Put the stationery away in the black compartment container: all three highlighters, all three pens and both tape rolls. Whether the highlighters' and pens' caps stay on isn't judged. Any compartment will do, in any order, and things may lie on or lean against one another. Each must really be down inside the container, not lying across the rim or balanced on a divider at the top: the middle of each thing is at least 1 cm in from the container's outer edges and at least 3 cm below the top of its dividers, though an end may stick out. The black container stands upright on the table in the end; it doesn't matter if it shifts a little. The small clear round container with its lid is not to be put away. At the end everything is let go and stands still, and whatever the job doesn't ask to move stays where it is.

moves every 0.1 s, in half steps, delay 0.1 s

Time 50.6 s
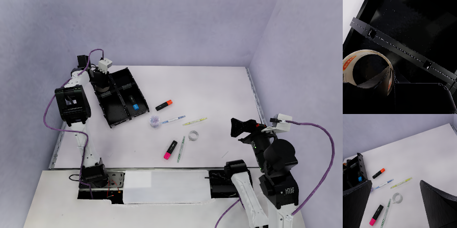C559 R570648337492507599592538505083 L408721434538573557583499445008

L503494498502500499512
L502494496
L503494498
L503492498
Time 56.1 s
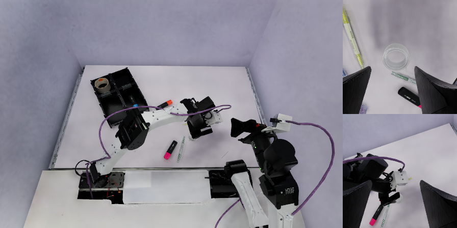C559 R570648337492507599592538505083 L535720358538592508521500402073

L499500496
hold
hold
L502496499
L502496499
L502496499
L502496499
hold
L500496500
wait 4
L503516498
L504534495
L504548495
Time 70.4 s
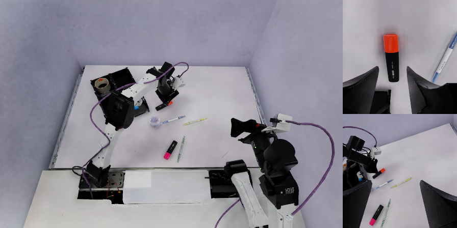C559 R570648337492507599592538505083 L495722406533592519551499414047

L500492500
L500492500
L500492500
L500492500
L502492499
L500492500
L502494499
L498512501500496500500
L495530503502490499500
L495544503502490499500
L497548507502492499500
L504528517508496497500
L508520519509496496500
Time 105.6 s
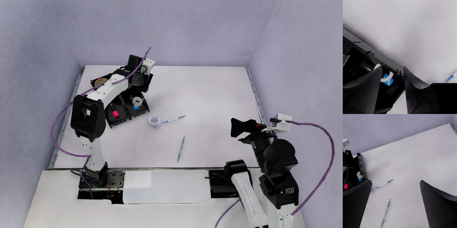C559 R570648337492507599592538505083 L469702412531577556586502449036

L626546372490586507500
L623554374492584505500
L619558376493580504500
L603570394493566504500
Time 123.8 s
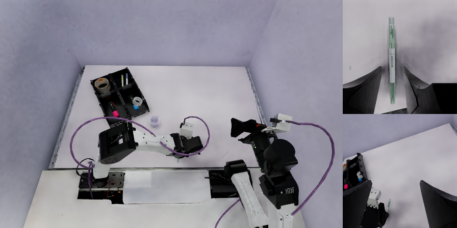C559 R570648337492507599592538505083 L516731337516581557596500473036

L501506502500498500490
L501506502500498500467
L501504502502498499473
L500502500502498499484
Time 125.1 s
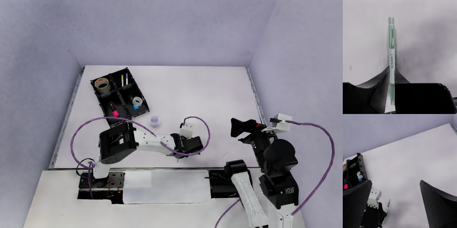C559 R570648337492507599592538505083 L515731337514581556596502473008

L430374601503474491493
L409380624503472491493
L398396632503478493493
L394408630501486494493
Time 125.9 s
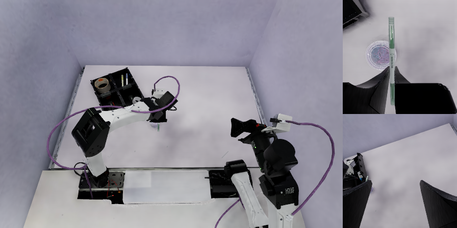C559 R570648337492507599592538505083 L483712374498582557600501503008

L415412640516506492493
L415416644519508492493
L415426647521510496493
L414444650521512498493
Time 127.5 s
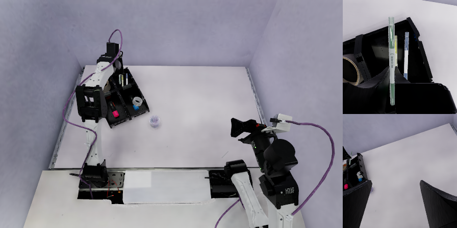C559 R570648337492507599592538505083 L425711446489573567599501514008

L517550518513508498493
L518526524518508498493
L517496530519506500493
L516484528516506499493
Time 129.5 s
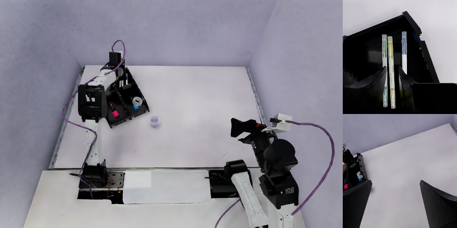C559 R570648337492507599592538505083 L426721448492569572599500511020

L501502497
L501502497
hold
hold
hold
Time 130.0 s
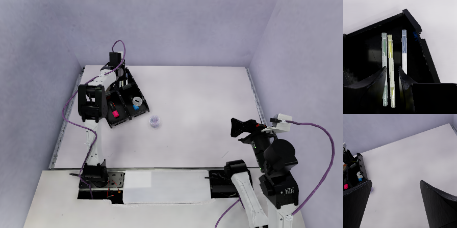C559 R570648337492507599592538505083 L426722448492570571599500511020

hold
L500474500
L500448500
L499402491
L498366482
L496360440504502499540
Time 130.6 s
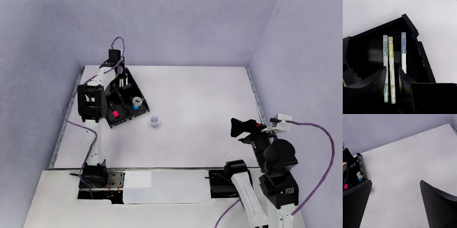C559 R570648337492507599592538505083 L426716448492571570599500511020

L495358405507506500540
L491374370512512500540
L489396356514516500524
L489426356514518500519
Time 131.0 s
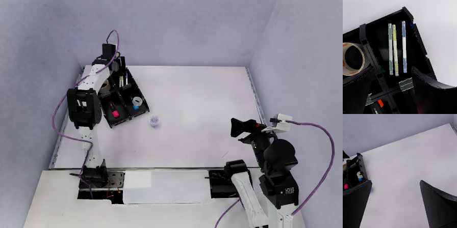C559 R570648337492507599592538505083 L426699434495570571600500508069

L489442363516518502508
L485450383516516502500
L482454397516512502500
L481460424513508501500
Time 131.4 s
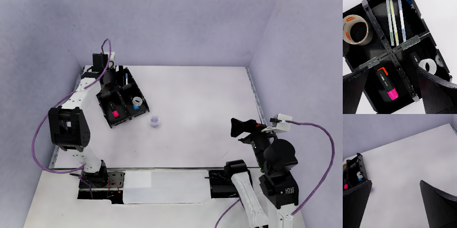C559 R570648337492507599592538505083 L426690412501567574600500498082

L484474439510504501500
L486490464
L487506477
L486508490
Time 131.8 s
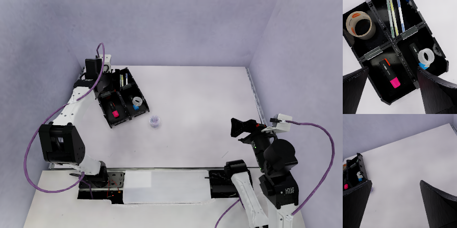C559 R570648337492507599592538505083 L426684403503563578600500495082

L486510493
L486508493
L486508493
L488506493
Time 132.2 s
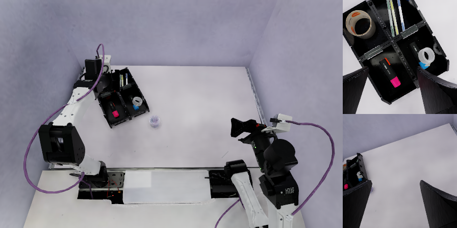C559 R570648337492507599592538505083 L425685403503564577600500495082

L493496497
L498490501
L499490503
L499496503
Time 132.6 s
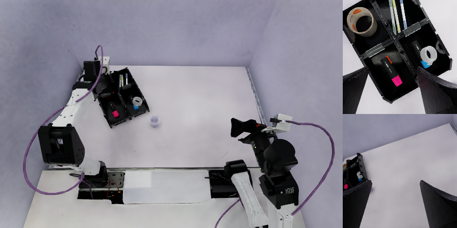C559 R570648337492507599592538505083 L424686402503563577600500496082

hold
hold
hold
hold
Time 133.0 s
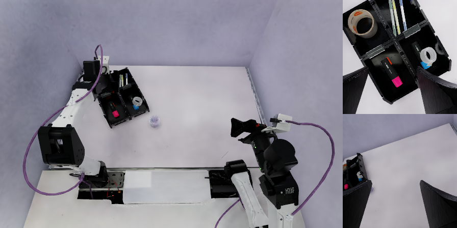C559 R570648337492507599592538505083 L424685402503563578600500496082

hold
hold
hold
hold
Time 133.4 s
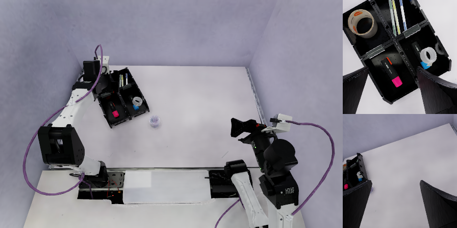C559 R570648337492507599592538505083 L424685402503563578600500496082

hold
hold
hold
hold
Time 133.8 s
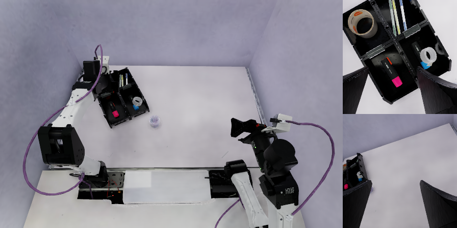C559 R570648337492507599592538505083 L424685402503563578600500496082

hold
hold
hold
hold
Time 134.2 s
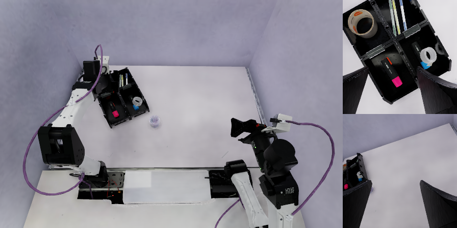C559 R570648337492507599592538505083 L424685402503563578600500496082

done
